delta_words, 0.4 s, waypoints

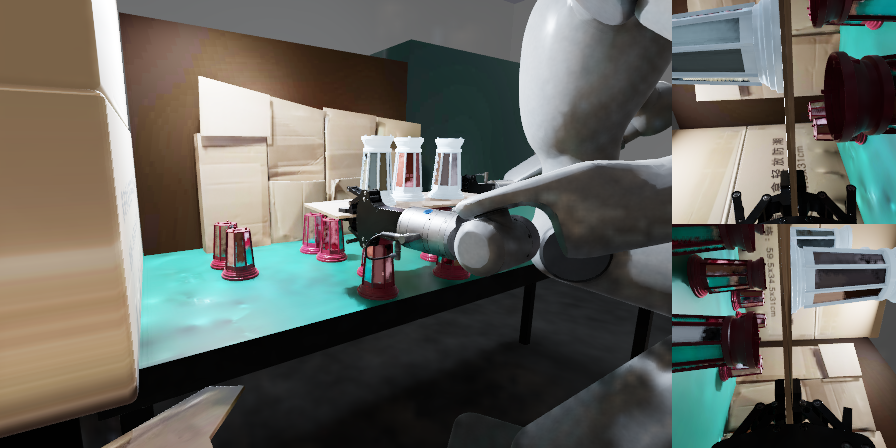R 292 96 912, -90 0 -45, 1 -100 -1, 5. L 18 97 592, -62 -1 78, -1 100 1, 4. Camera 252, 0 19 98, 100 0 0

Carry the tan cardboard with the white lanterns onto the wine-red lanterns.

R right 12 down 11 near 4 tipaway 0 close 5 L right 12 down 12 near 4 tipaway 0 close 4
